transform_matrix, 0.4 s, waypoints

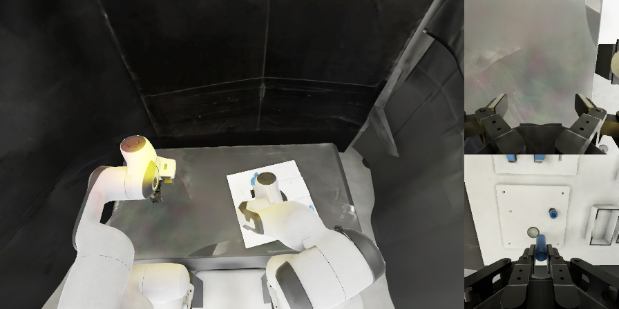R 251 -177 85, -17 -7 -98, 22 -98 3, 14. L 331 248 311, 1 2 -100, -100 3 -1, 85. Camera -85 -27 1222, 52 -1 -85, -5 -100 -2
right matrix: 0.961 0.216 -0.173 0.251 0.207 -0.976 -0.069 -0.177 -0.184 0.030 -0.982 0.085; gripper: 0.014
left matrix: -0.027 -1.000 0.011 0.331 -0.999 0.027 0.019 0.248 -0.019 -0.010 -1.000 0.311; gripper: 0.085

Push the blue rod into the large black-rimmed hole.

right matrix: 0.962 0.200 -0.185 0.252 0.196 -0.980 -0.037 -0.164 -0.188 -0.001 -0.982 0.073; gripper: 0.000
